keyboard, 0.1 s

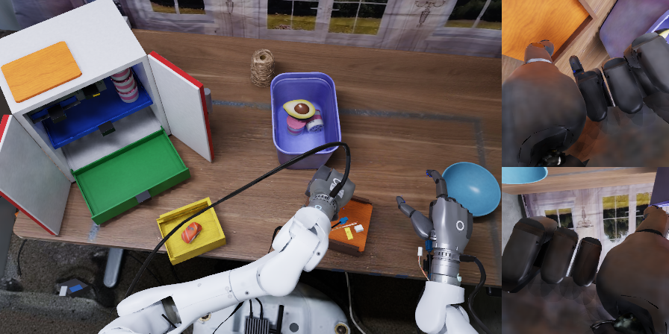R 382 952 411, -23 58 78, -73 43 -53, 76, tips -67 -120 237, -65 -209 236, -22 -139 132, -6 -145 127, 10 -152 120. L 195 982 391, -3 99 12, 22 -11 97, 26, tips -52 151 222, -52 187 222, -24 151 121, -4 154 117, 18 153 117. Camera 1118, 0 90 45, 100 0 0

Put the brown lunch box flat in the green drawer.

L> f4 s7 x1
